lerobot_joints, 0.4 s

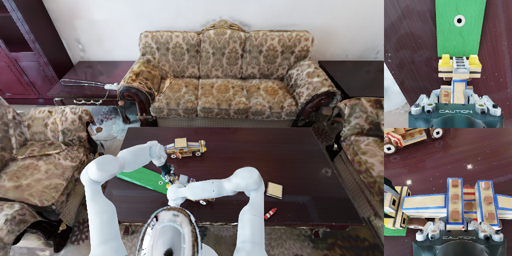R joints 27 78 -82 97 147 24 75, 499 11 113, 48 -15 -86, -31 -95 0, 31. L joints -47 -68 111 -67 123 2 -57, 551 110 143, -11 -31 -95, 95 -32 0, 43. Camera -81 -59 1262, 70 4 -71, 3 -100 -3
{"right_j1.pos": 26.8, "right_j2.pos": 78.0, "right_j3.pos": -82.2, "right_j4.pos": 96.8, "right_j5.pos": 146.8, "right_j6.pos": 23.6, "right_j7.pos": 75.4, "right_grip.pos": 31, "left_j1.pos": -47.5, "left_j2.pos": -68.1, "left_j3.pos": 111.4, "left_j4.pos": -67.1, "left_j5.pos": 123.4, "left_j6.pos": 2.4, "left_j7.pos": -57.3, "left_grip.pos": 42}

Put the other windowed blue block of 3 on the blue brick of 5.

{"right_j1.pos": 26.0, "right_j2.pos": 78.0, "right_j3.pos": -82.7, "right_j4.pos": 96.7, "right_j5.pos": 146.2, "right_j6.pos": 24.1, "right_j7.pos": 74.9, "right_grip.pos": 0, "left_j1.pos": -47.5, "left_j2.pos": -68.1, "left_j3.pos": 111.4, "left_j4.pos": -67.1, "left_j5.pos": 123.4, "left_j6.pos": 2.4, "left_j7.pos": -57.3, "left_grip.pos": 43}
